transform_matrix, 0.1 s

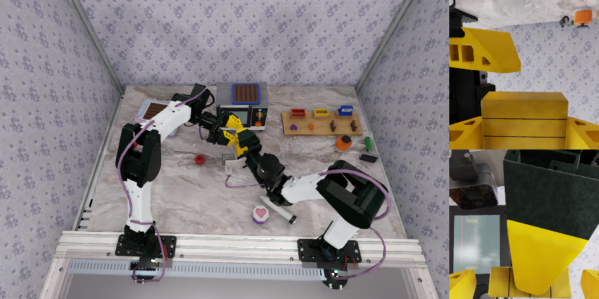R 325 -5 188, 87 49 2, -2 -1 100, 74. L 342 3 191, -26 -92 -28, 96 -28 2, 50. Camera -167 13 906, 53 4 -85, 3 -100 -2
right matrix: -0.490 -0.019 0.872 0.325 0.872 -0.011 0.490 -0.005 0.000 1.000 0.022 0.188; gripper: 0.074
left matrix: 0.093 0.961 -0.260 0.342 0.270 -0.276 -0.923 0.003 -0.958 0.015 -0.285 0.191; gripper: 0.050

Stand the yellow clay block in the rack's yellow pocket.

right gripper: 0.056
left matrix: 0.093 0.961 -0.260 0.342 0.270 -0.276 -0.922 0.002 -0.958 0.016 -0.286 0.190; gripper: 0.038
